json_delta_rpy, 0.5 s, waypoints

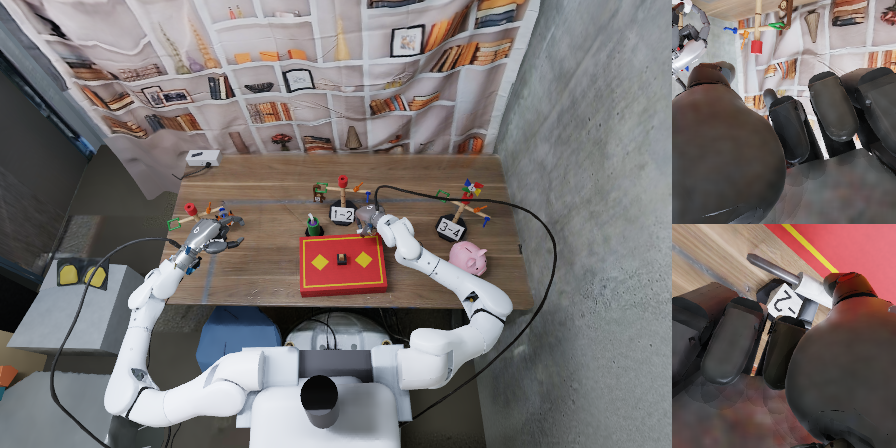R 528 -100 169, -8 5 -100, -99 -10 7, 14, tips -33 -153 231, -33 -173 230, -9 -140 134, 11 -142 126, 27 -153 114. L 449 300 327, 26 -77 -59, 92 2 39, 36, tips -41 147 228, -41 192 229, -13 148 138, 9 151 137, 24 157 120. Camera -110 -33 1416, 47 2 -88, 0 -100 -2

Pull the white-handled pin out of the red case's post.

{"right": {"position": {"x": 65.7, "y": -130.1, "z": -98.5}, "rotation": {"roll": 9.3, "pitch": -1.7, "yaw": -5.2}, "grip": 0.00, "index": {"index_x": 0.0, "index_y": -0.1, "index_z": 0.0}}, "left": {"position": {"x": 0.0, "y": -0.1, "z": -0.1}, "rotation": {"roll": 0.0, "pitch": 0.0, "yaw": -0.1}}}
